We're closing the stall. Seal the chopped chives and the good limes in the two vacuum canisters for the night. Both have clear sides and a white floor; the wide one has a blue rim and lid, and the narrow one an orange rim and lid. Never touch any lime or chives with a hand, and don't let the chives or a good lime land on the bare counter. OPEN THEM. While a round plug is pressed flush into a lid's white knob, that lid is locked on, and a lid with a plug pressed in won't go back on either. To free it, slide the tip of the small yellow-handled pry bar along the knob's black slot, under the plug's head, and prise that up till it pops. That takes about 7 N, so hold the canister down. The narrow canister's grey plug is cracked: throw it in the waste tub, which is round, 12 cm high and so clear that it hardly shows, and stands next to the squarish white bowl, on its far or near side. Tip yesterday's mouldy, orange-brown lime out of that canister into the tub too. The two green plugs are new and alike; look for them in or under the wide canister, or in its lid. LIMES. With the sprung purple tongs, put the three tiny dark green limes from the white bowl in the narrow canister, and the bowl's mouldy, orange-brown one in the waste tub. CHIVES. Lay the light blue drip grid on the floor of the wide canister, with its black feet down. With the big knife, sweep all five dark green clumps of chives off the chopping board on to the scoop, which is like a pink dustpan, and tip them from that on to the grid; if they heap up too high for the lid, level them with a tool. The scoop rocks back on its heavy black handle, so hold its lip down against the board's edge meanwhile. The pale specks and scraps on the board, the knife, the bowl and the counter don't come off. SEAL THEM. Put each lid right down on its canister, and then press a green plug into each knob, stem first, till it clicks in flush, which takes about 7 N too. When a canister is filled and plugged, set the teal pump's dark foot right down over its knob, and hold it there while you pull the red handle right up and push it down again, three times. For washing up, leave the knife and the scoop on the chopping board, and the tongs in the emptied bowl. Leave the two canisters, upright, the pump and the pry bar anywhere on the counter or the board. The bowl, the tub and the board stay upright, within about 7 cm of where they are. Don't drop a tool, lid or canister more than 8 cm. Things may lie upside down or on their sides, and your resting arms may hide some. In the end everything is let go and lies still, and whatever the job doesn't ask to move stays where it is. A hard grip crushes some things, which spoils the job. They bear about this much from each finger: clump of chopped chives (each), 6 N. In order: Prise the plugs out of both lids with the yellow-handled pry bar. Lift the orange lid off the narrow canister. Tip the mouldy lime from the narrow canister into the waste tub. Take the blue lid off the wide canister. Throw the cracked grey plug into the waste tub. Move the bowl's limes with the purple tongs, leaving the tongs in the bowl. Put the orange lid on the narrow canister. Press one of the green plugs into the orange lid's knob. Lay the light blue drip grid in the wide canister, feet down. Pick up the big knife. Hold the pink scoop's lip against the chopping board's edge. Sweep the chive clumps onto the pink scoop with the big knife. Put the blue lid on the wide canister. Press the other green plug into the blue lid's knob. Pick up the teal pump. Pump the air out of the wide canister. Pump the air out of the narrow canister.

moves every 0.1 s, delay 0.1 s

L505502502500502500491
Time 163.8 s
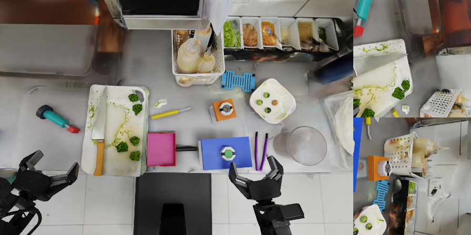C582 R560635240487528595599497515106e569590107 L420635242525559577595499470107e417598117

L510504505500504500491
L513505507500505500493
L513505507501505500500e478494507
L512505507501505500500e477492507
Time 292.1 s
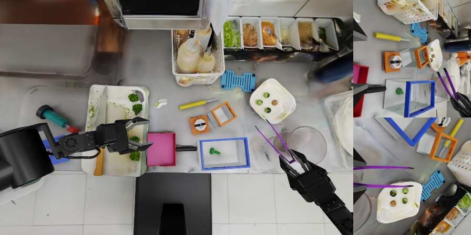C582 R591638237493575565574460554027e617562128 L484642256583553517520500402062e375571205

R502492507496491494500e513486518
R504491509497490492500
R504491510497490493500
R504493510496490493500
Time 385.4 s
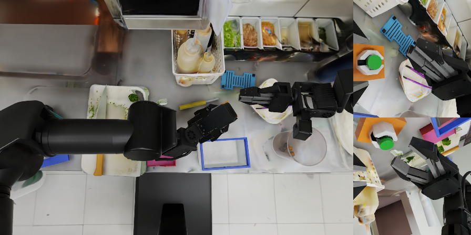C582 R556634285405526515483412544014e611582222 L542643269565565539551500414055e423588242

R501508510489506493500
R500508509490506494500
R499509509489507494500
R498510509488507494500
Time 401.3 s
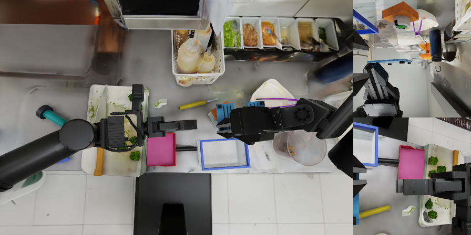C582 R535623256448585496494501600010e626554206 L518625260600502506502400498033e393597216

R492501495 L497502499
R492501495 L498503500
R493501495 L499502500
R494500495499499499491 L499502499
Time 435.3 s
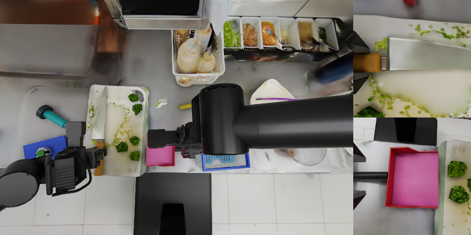C582 R512654244485597483495516599040e584555245 L431674241500598520600500500029e371576188

R501510497497501501500
R501509497497501501500
R502508497497500501500
R502508497
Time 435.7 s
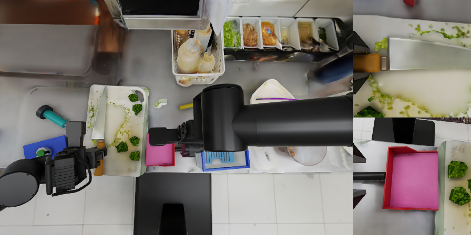C582 R511657244483596480495519598038e584557245 L431674241500598520600500500029e371576188

R501508497498500501500
R501507497e505510498
R502507497497501501500
R500507496497501501500
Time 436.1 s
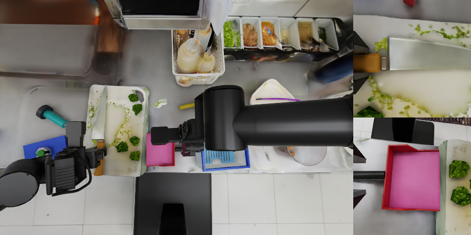C582 R512659244482596478494521598038e585559244 L430674241500598520600500500029e371576188

R501507498498500501500
R501507497
R502507497498501501500
R501507497
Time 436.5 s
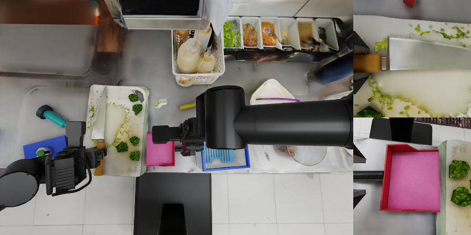C582 R511661244480595477494522597038e586561244 L430674241500598520600500500029e371576188

R502507497497500501500
R501506497
R502505497
R501503497
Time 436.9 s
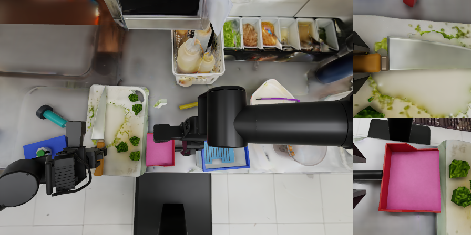C582 R511663244478594475494524597038e586562244 L430674241500598520600500500029e371576188

R501502497
R501502497
R501502497
R501502498
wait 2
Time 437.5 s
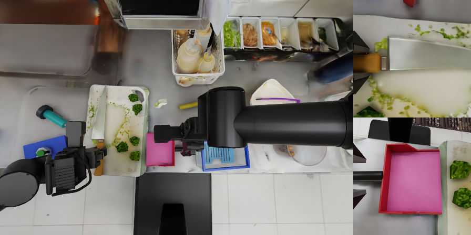C582 R511663243479594474494525597038e586563244 L430674241500598520600500500029e371576188

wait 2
R497509497
R494516496500501500500
R495513495
R497510495
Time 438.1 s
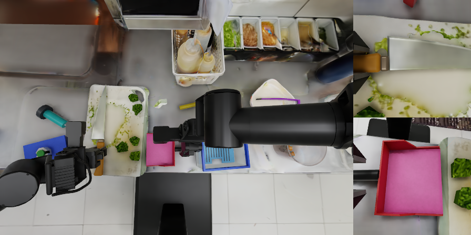C582 R510667242478594475495525597038e585565244 L430674241500598520600500500029e371576188

R497511496
R498511496
R498506498
R498505499
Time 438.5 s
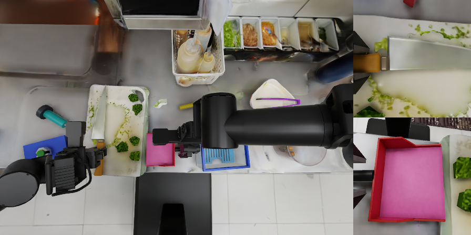C582 R509671241478594474495525597038e584568244 L430674241500598520600500500029e371576188

R498506499
R498507497
R498507497
R498507498
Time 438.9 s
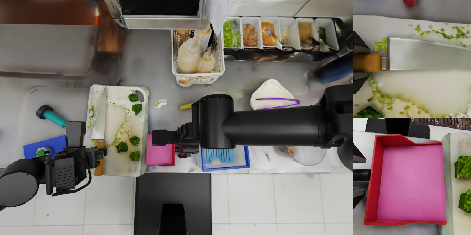C582 R509673240478594474495525597038e583569244 L430674241500598520600500500029e371576188

R499504499500500500462
R499501499500500500462
R499500500500500500475
R500500500500500500483
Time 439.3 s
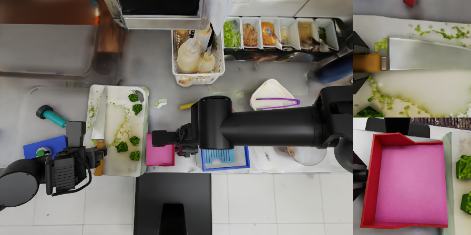C582 R509675240478594474495525597018e582570244 L430674241500598520600500500029e371576188

R500500500500500500483
R499500500500500500483
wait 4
R501495499500502493490 L500494500
R503490498500503485490 L500488500
R501491500500501488490 L500490495501501500500
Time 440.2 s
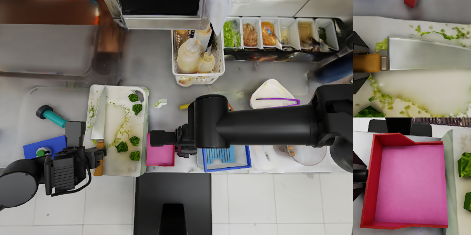C582 R509674239485595474499526597018e579570245 L430673241500598520600500501029e371575188

R496493504501500495490 L500496489501502500500
R498496503501500497490 L501500483
R499496502500500496490 L501501482499502500500
R499497502500500496490 L501500482
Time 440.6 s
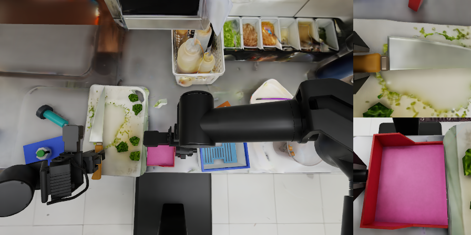C582 R509672239494596474502526596018e572569247 L430671238500598521600500499029e370572186

R499497502501500497490e494505500 L500500481499502500500
R499497501500500496490e494506500 L500501481
R498498499 L500501484499502500500
R497498500 L501502484
